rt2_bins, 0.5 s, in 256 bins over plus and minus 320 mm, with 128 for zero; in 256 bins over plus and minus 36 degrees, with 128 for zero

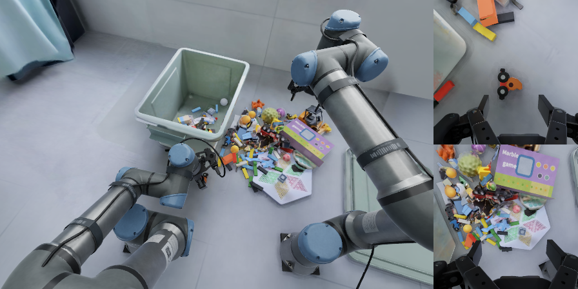R 440 -250 370, 0 0 -100, -48 -88 0, 87. L 246 117 83, 25 -13 -96, -84 -53 -14, 69. Camera -185 27 980, 56 3 -83, 10 -99 3

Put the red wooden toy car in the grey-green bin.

0 128 128 128 128 128 128 1 130 127 124 128 128 128 55
